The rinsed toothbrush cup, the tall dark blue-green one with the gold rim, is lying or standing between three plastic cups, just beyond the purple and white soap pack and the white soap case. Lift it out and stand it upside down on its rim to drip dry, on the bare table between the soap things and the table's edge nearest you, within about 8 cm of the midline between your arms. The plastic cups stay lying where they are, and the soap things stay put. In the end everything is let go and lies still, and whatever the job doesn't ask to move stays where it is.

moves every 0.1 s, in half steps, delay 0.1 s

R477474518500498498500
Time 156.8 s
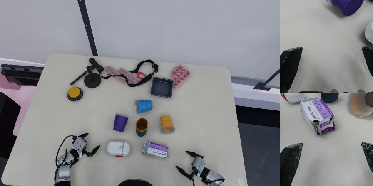C563 R552764296425536556561504579082e568737229 L449768321561543566573501432082e431740245

R454448537498498496500
R426438557498496496500
R410446566496496496500
R405458571496496496500
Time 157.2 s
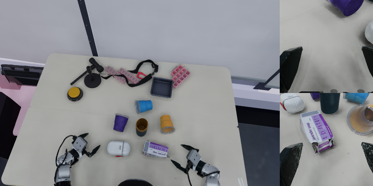C563 R544756304425537555560501580082e570736234 L449768321561543566573501432082e431740245

R404470567492498495500
R404474567492498495500
R404480565492498497500
R410486562492498497500
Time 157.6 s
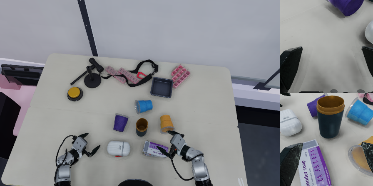C563 R527748318425540553558500582082e568736249 L449768321561543566573501432082e431740245

R418492562492500495500
R453498539494502494500
R483506517496502494500
R500506504
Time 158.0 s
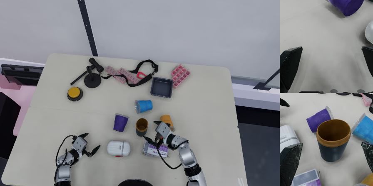C563 R514746326425543551557503582082e562736263 L449768321561543566573501432082e431740245

R498498504
R498496504
R498494504
R498496504
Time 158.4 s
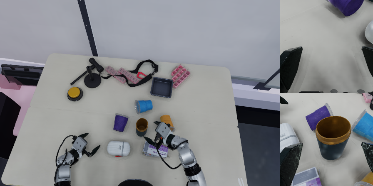C563 R514747327426544551557502582082e562736263 L449768321561543566573501432082e431740245

R498496502
hold
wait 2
R477520520500502500500
R457542539500504500500
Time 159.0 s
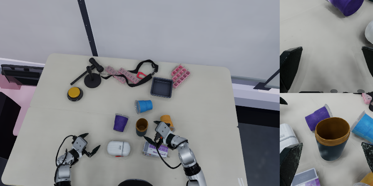C563 R514746327426543551557502582082e561736264 L449768321561543566573501432082e431740245

R453556543
R464560535
R476546524
R483532517
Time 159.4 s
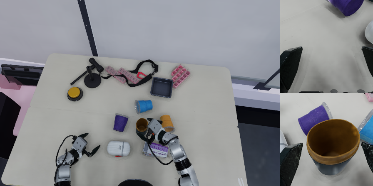C563 R505756334427543552559502581082e554738268 L449768321561543566573501432082e431740245

R491520511
R492514507
R494506502502500500460
R494502500502500500460
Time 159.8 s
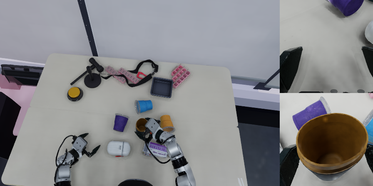C563 R504759336427544553559502581075e552739269 L449768321561543566573501432082e431740245

R496498500500500500460
R496498498500500500460
R496500498500500500460
R496498498500498500460
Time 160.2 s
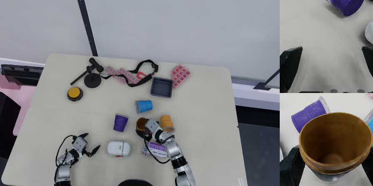C563 R504759336428544553560501580066e551739269 L449768321561543566573501432082e431740245

hold
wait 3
R498476500495500514490 L517472509507502483500
R496452500490500531490 L533446516514504465500
R492436505483500551490 L544424521519506451500
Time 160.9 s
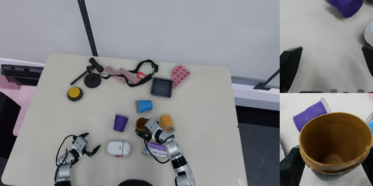C563 R504756336425541552559507580066e551738269 L451765322565536567572497431082e432741246

R486434507480500563490 L540420521521506448500
R483438511477500572490 L538424521520506446500
R483438513477502574490 L537426519520506446500
R483438515479502574490 L535428520520506446500
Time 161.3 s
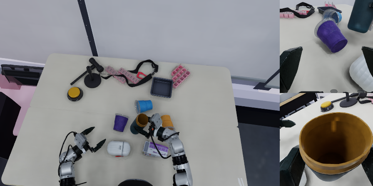C563 R501747337415519549552535578066e548738271 L458754325574510567568485428082e436744249

R483438513479500574490 L535430518518506447500
R483438515479500572490 L533430518520506446500
R481438515477500572490 L531432518520506446500
R481438517477500572490 L529434518521506448500
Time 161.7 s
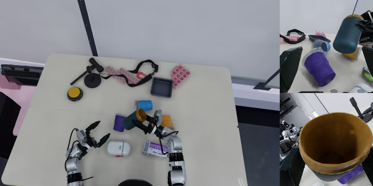C563 R497737340414489549532563571066e542738273 L465742329574479564558473424082e442747254

R481438515477498574490 L529436518521506448500
R479438517479498574490 L531438516521506448500
R475436516479498574490 L531442516520508446500
R475434520477498572490 L529444518521508448500
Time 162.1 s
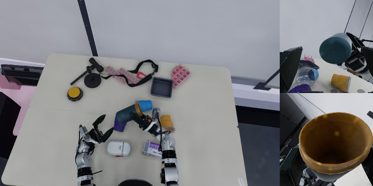C563 R492724343427457553496580560066e533737275 L471730333562446556544465417082e451748261

R475432520477500570490 L527448520521508448500
R483456513485498545490 L519468513512506467500
R494480506494500522490 L508488503505502486500
R498496502 L508496497
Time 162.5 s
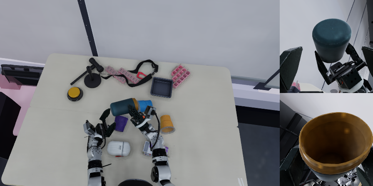C563 R490717346443443559473581552066e527735276 L473724336549429551535463414082e458748267

R496494496 L510494497
R492494495 L510494497
R492494495 L510494497
R492496497 L510494499
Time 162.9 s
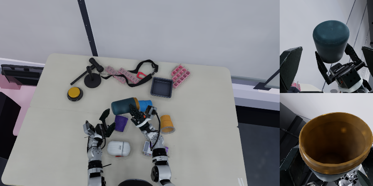C563 R490716347444442560472581552066e527735277 L473724335549429551535463414082e458748267

R494498496 L508494499
R496498498 L506496500
hold
hold
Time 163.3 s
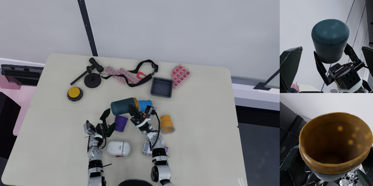C563 R490716346444442559471580552066e527735277 L474723335549428550534464414082e458747267

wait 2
L517476517
L532454534
L537448538
L534458534
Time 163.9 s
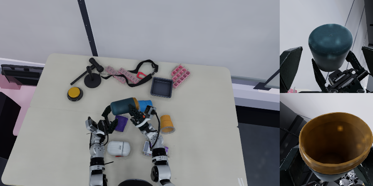C563 R490716346444442559471580552066e527735277 L478716340548427549534464413082e460746270

L526474524
L519482519
L511494511496502504460
L508500505498502502460
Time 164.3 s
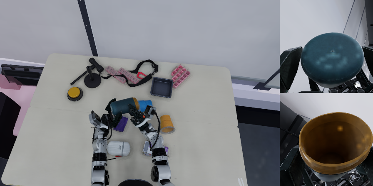C563 R490716346444442559471580552066e527735277 L481712343548427549534464413075e461744273

L506504502498502502460
L504502502500500502460
L504502502498500502460
L504502500498500502460
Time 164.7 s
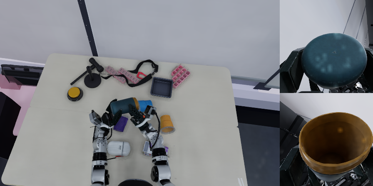C563 R490716346444442559471580552066e527735277 L481711343548427549534464413065e461743274

L504502500
L504502500
L504504502
L504504502
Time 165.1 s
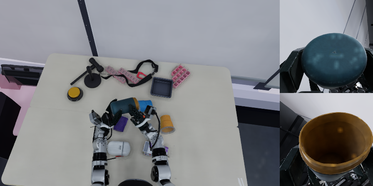C563 R490716346444441559471580552066e527735277 L481711343548428549534464413065e461743274

L502504502
L502504502
hold
R500502500500500498517
R500500500500500498517
R500498498500500500513
L492492499
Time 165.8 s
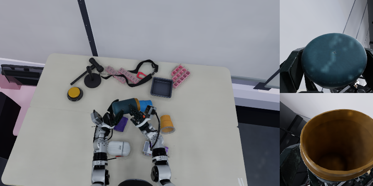C563 R490716346444442559472581552081e527735277 L483713344550430550534463414065e462743274

L492492499
R502504500 L492492499
L494494498
R541522487 L511516459505508518490
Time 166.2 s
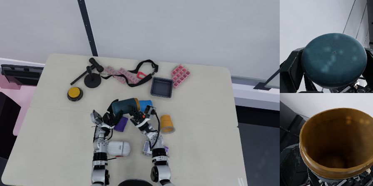C563 R489716346444442559472581552081e527735276 L482712343550429550534463413065e461744273

R580542474500500502500 L527536422506518536490
R613534488 L547550393510528555490
R621512510504496504500 L560546386512536561490
R581504516 L556552388510536565490
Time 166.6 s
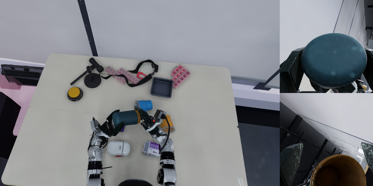C563 R504721344443442559472580553081e534738274 L485720331568440543533473410065e455748264

R530510506496498504500 L553554390508536566490
R502510498 L547554395508534566490
L545556399508534566490
L539558403508532566490
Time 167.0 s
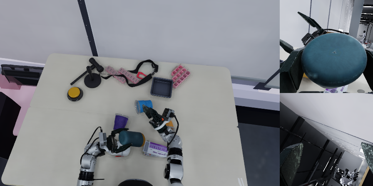C563 R511722345444442559470580552081e540734278 L495730309595476519517490402065e444748255

L536558407508532564490
L532560412506530564490
L528560418506530566490
L523560428506528564490
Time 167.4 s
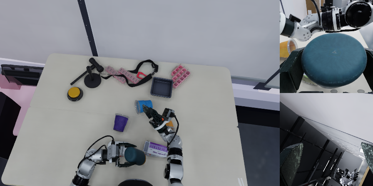C563 R511722346444442559470580552081e540734278 L501739294600509500500498400065e437744253

L520556437506526562490
L513550453506520552490
L506544466503514546490
L501546484500506530490
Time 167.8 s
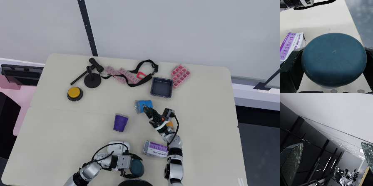C563 R511722346444442559471580552081e540734277 L506747282588544482480501402065e433739259

L496550496499500516490
L494542506498496506490
L495532510502494502490
L495518512502494502490
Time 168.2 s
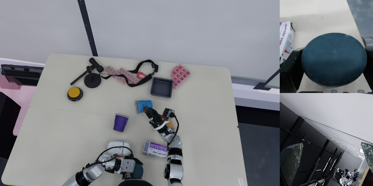C563 R511722346444442559471580552081e540734277 L506754280584550480478499403065e433739260

L497510510502494502490
L497504512
L497502512
L497502510
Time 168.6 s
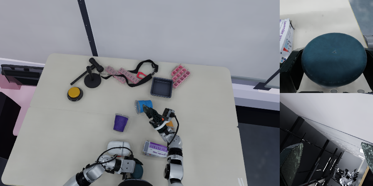C563 R511722346444442559471580552081e540734277 L506755280584550481478499402065e433739259

L495502510
L497502510
L497500508
L498502506
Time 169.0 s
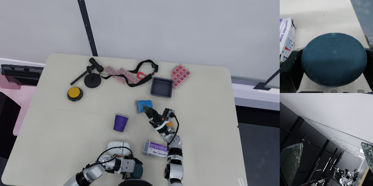C563 R511722346444442559471580552081e540734277 L506755281584551482480499402065e433739259

L498500502
hold
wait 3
L500504498
L500510500
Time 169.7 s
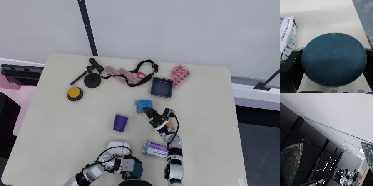C563 R511722346444442559471580552081e540734277 L505755281584551483481499402065e433739259

L500508500500500500517
L500506500500502500518
L502502498500502500514
hold
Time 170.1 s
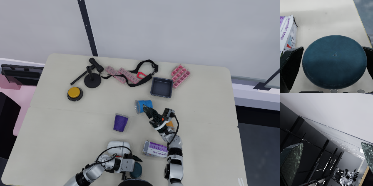C563 R511722346444442559471580552081e540734277 L505756281584551483481500402080e433739259

hold
hold
hold
L470476504
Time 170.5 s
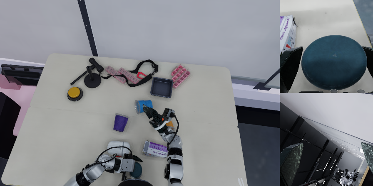C563 R511722346444442559471580552081e540734277 L505756281584551483480500402080e432738258

L441454512
L425426513
L429412515
L456438507
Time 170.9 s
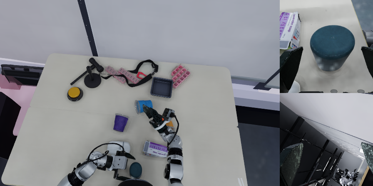C563 R511722346444442559471580552081e540734277 L494747284584552483480500402080e428734258

L480468505
L496490500
L496496500
L496498502
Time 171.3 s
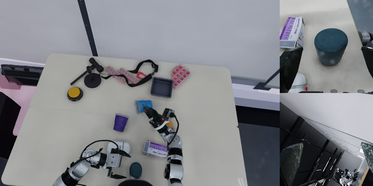C563 R511722346444442559471580552081e540734277 L492743284584551483480500402080e426731257

hold
hold
hold
hold
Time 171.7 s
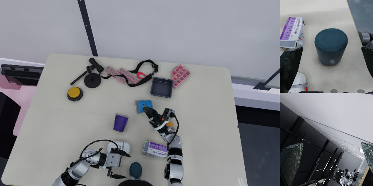C563 R511722346444442559471580552081e540734277 L492743284584551483480500402080e426731257

hold
hold
hold
hold
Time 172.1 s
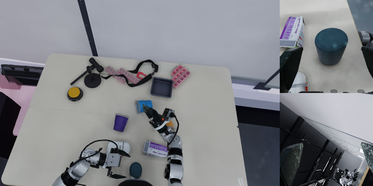C563 R511722346444442559471580552081e540734277 L492743284584551483481500402080e426731257

hold
hold
hold
hold
